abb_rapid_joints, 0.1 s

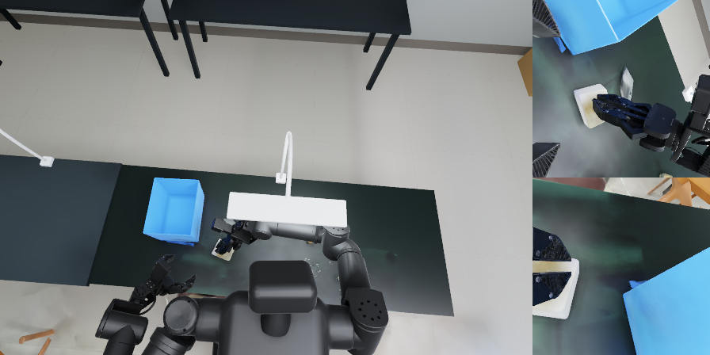R joints -59 -4 90 -84 -68 51 8, 248 237 67, -23 56 -79, 95 -7 -32, 13. L joints 90 25 48 -144 26 11 -35, 158 333 190, 56 -41 -72, -58 -81 0, 108. Camera 51 36 1382, 38 1 -92, 7 -100 2
T_ROB_R: MoveAbsJ [-59.1,-3.7,90.4,-84.3,-67.7,51.2,7.5], vmax, fine, tool0;
T_ROB_R: g_MoveTo 13.2;
T_ROB_L: MoveAbsJ [89.6,25.3,47.8,-144.3,25.9,10.6,-34.6], vmax, fine, tool0;
T_ROB_L: g_MoveTo 108.0;

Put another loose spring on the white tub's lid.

T_ROB_R: MoveAbsJ [-60.0,-6.6,89.0,-88.6,-69.8,53.2,6.0], vmax, fine, tool0;
T_ROB_R: g_MoveTo 14.5;
